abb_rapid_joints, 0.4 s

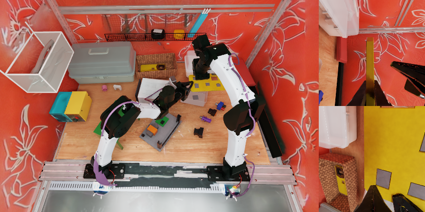R joints 20 118 127 -76 8 103, 446 -160 218, 41 1 -91, -91 -10 -41, 0. L joints -47 124 71 54 1 -90, 417 -134 179, 68 -73 2, -1 2 100, 7. Camera -117 12 845, 51 3 -86, 2 -100 -2
T_ROB_R: MoveAbsJ [20.2,117.6,126.7,-76.3,7.8,103.1], vmax, fine, tool0;
T_ROB_R: g_MoveTo 0.0;
T_ROB_L: MoveAbsJ [-46.8,123.6,71.3,53.6,1.0,-90.4], vmax, fine, tool0;
T_ROB_L: g_MoveTo 6.9;

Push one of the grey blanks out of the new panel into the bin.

T_ROB_R: MoveAbsJ [20.2,117.8,126.7,-76.4,7.8,103.1], vmax, fine, tool0;
T_ROB_L: MoveAbsJ [-46.6,123.9,71.4,52.7,0.9,-90.4], vmax, fine, tool0;
T_ROB_L: g_MoveTo 0.0;
